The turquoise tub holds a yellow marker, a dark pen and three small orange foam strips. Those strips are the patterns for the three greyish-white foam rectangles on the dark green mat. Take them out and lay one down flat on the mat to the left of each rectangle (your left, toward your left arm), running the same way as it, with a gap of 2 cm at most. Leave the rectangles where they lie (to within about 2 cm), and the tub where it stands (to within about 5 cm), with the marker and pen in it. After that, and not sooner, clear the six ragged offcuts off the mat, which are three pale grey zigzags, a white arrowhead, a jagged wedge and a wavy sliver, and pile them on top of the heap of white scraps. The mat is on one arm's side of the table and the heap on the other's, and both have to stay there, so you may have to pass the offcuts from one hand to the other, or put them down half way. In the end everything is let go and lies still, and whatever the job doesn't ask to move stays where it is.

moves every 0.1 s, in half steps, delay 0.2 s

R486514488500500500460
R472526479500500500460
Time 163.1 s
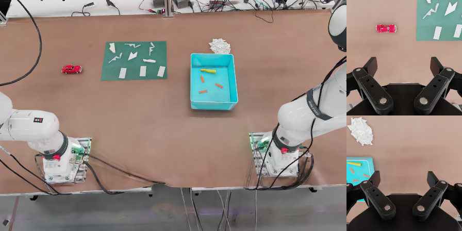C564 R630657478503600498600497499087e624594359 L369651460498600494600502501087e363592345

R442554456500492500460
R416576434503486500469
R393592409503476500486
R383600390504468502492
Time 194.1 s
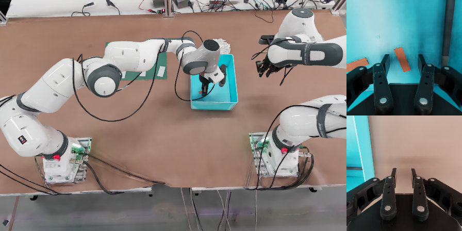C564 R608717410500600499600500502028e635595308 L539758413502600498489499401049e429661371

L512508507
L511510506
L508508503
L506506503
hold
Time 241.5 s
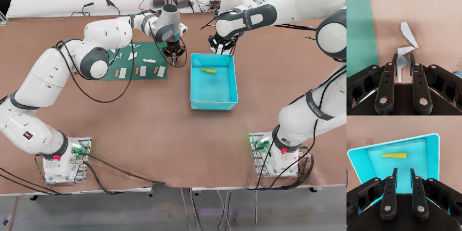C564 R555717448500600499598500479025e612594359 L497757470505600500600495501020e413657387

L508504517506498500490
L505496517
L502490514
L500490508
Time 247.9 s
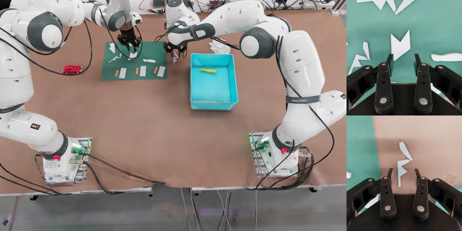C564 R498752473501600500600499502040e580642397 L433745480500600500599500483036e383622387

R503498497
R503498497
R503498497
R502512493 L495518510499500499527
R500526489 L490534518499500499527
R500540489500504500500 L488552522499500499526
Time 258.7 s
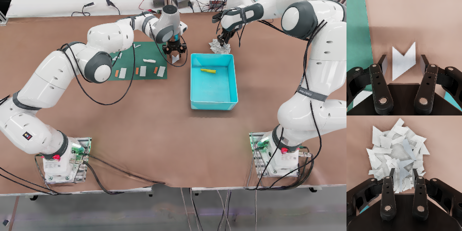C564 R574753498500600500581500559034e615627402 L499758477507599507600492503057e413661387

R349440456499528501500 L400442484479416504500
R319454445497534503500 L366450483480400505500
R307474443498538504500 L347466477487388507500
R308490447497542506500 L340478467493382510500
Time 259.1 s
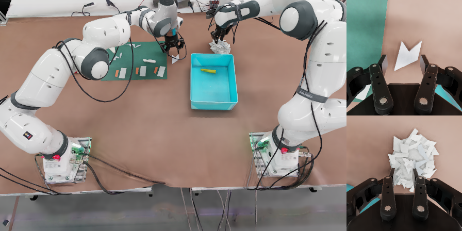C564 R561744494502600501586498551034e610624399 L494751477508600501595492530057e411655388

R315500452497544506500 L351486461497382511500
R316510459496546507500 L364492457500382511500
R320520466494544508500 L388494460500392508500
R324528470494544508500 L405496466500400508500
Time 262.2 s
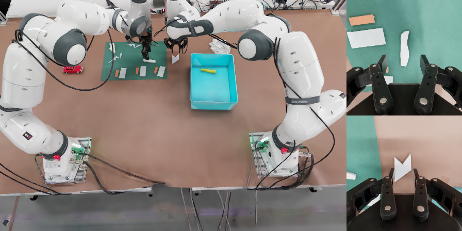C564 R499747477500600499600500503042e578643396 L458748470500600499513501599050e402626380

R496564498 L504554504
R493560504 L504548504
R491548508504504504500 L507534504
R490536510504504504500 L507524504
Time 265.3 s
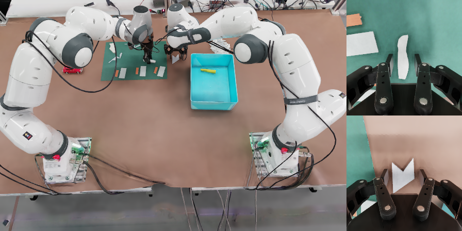C564 R498760476500600499600500501052e577648397 L458760471500600499515501599029e404633384

R501502499500500500460 L499498499500500500483
R501502499500500500460 L499498499500500500483
R501500499500500500460 L499498499500500500483
hold
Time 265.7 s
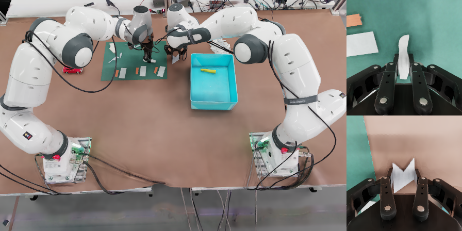C564 R498760476500600500600500501042e577648397 L458760471500600499515501599017e404633384

R503478500
R503454500
R511402503500494500490 L501480499500506500490
R521356502499490499490 L504462499500510500490
R555324506497482497490 L537438501500534500490
R586312510496476498490 L566422504500554500490
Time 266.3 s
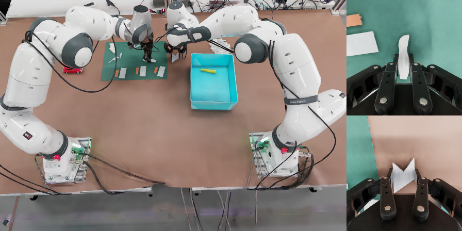C564 R498755478499600501600501501042e578646397 L458759471500600499516501599017e404632383

R630340515494472500490 L609434511501578501490
R664376517494468500490 L635456518504594502490
R689426515493466501490 L644488524506606503490
R699460511493464501490 L643520533506612503490
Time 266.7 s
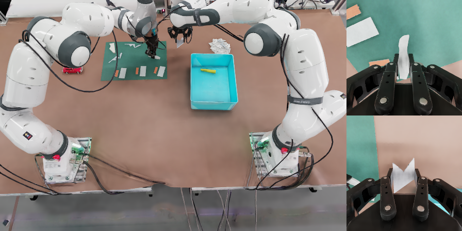C564 R507730485501600503599499510042e584634395 L469747469502600497543502590017e404631382

R696492508491462503490 L630544540511612500490
R688510507493462504490 L617556543517610498490
R670534505494462505490 L591564541520600495490
R651552503496462507490 L567562533521592496490
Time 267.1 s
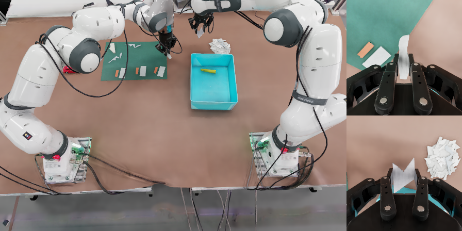C564 R537724493503600502596497526042e597624395 L489744469502600497586500552017e410642384

R616574495496464507490 L541554530517566498490
R588590489496464507490 L525546526514544500490
R551594485497466506490 L513538526511522500490
R527598485497468506490 L509534524510510502490
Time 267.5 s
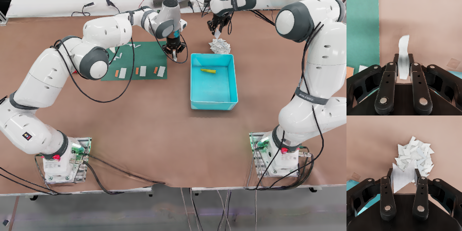C564 R561732498503600500591497542042e607622397 L498751471505600501599495510017e413654386

R510588488498472504490 L511534523508504500490
R505578490500476503490 L509534522508502500490
R504556493501482501490 L509534519508502500490
R506540495501486501490 L509534519508502500490
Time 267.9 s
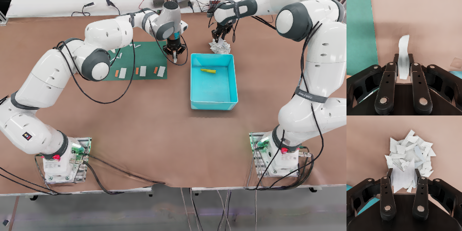C564 R566746497501600499584500554042e609626400 L498754471505600501600495504017e414656386

R507520496503490500490 L509528519508502500490
R509506497503492500490 L509524519508502500490
R510498499503492500490 L509520519508502500490
R510496499503492500490 L511518517508502500490
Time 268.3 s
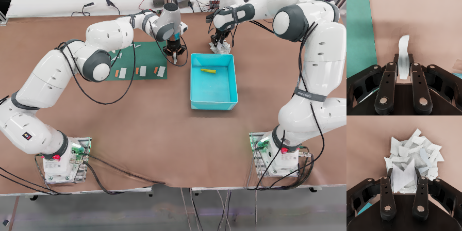C564 R565753497500600498582501557042e609629402 L498756472505600501600495503017e414658387

R511498498503494500490 L511518517508502500490
R511498498503494500490 L509518513508500500490
R510498496 L507514510
R507498493 L504508504
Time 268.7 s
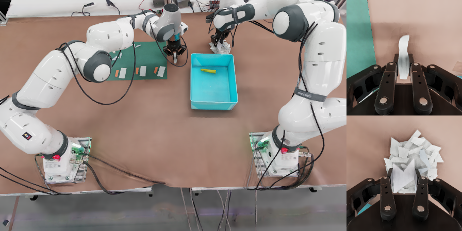C564 R565753497500600499582500558042e609629402 L498757473505600503600495502017e414659387

R505496490
R499494490 L500496500
R499492490 L497494500
R499492493 L496496498
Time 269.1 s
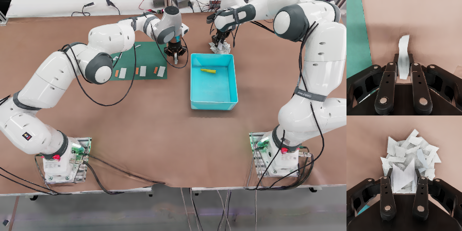C564 R567754497500600500581500559042e610629402 L499759474505600505600495501017e414662387

R502492496 L496498498
R501496499 L496498498
L496498498
L496498498
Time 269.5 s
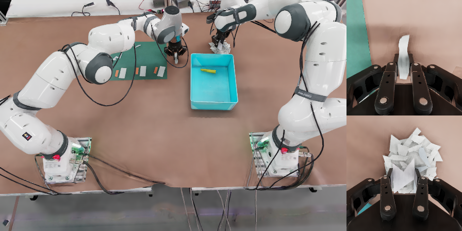C564 R566753496500600500580500560042e610628402 L500758474505600506600494503017e415662387

L496498498
L496498498
L496498498
R499502501500500500514 L496498498499500501516
R499502501500500500514 L497498497499500501516
R499502501500500500514 L497498497499500501516
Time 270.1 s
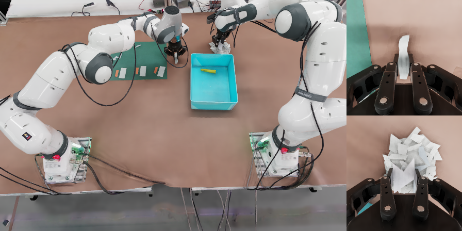C564 R567753496500600500580500560042e610628402 L499758474505600506600495503017e415662387

R499500501500500500508 L499496496499500501509
R492484500 L494476497
R486466497500502500500 L492456497497500500500
R447450484500512500500 L452432504487498501500
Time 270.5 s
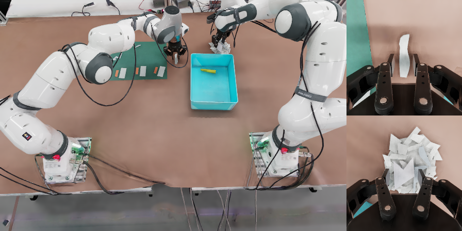C564 R567753496500600500580500560055e610627401 L499758474505600506600495503033e414661387

R412436470499520499500 L412418509477498502500
R370442452497530497500 L365426517479496501500
R343454441497536497500 L338442520483496497500
R329470438496542498500 L323466513487496495500
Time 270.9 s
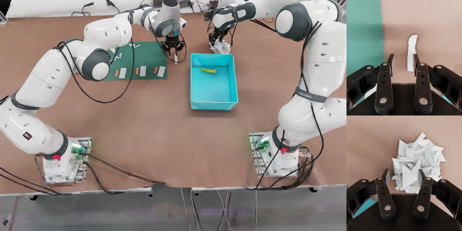C564 R559748495499600501583500555055e608626400 L493749476502600503600498505033e412655387

R328484442497544500500 L319482503492496494500
R333494448497548500500 L323494496495496494500
R334502455497548500500 L328500494497496494500
R341510462496548501500 L327504497497496494500
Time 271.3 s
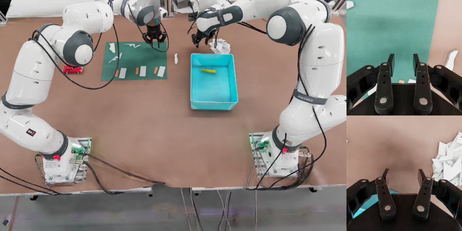C564 R534743484500600501592499539055e598624396 L465743484499600499599501510033e399640390

R348518467496546501500 L327504503499496493500
R369524477494542503500 L330502509500496494500
R386528484494538503500 L331500513502496493500
R417530493494528503500 L345500513502496493500
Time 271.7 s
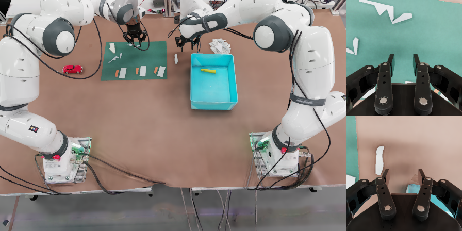C564 R513742476501600502598499518055e587628393 L437743487498600498599502515033e388628390

R442530500496520501500 L359500514502496493500
R463524504496512501500 L388500512502498493500
R476516506496510501500 L409500511502498493500
R480508505494506503500 L443500509503500492500
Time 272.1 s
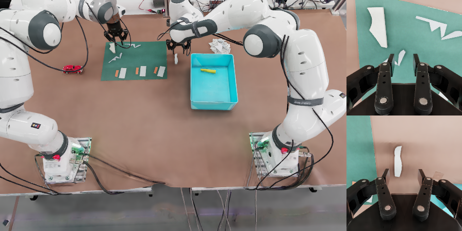C564 R502746473501600502600499506055e581634393 L410744490496600498598504519033e378623389

R481502504494506503500 L466500507503502492500
R482502501494506503500 L490500504503504492500
R482502498494504503500 L506500503503506492500
R483504502 L513500502503506492500
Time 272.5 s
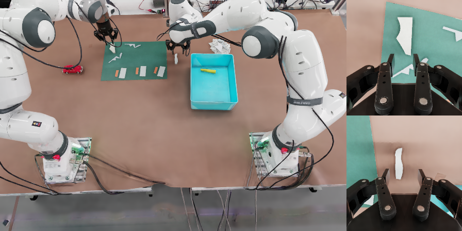C564 R502747474501600502600499504055e580636393 L397744491496600498597504522033e374621389

R484502504 L516498502502506490500
R489500505 L516498502502506490500
R494498505 L516498502502506490500
R500496503 L513500502502504493500
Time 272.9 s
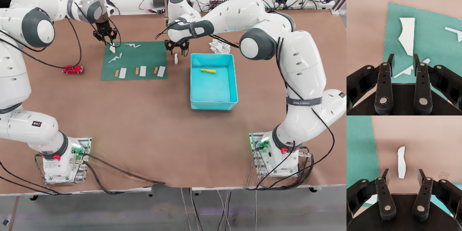C564 R500747473500600499600500502055e579638393 L397744491496600498598504521033e373621389

R504496502 L507500502
R506496500
R504498499
R503498497
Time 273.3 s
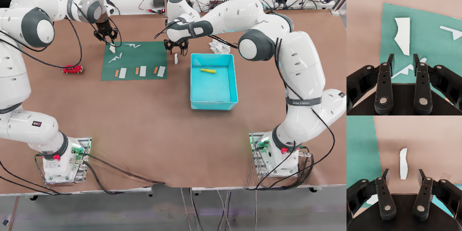C564 R499747474500600500600500502055e578639394 L398744492499600499598501520033e373621389

R503498497
R503498497
R503498497
R503498497
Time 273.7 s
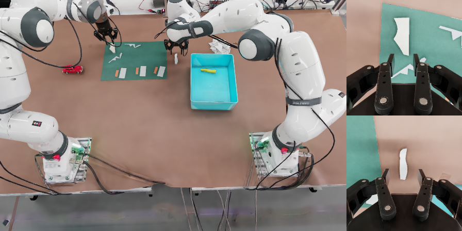C564 R499747474500600500600500503055e578639394 L398744492500600499598500519033e373621389

R503498497
R502512496499500499482 L493508512500500500520
R502528496499500499482 L486518526500500500520
R502544496500500500483 L482538536500500500520
R500558497 L480556549500500500507
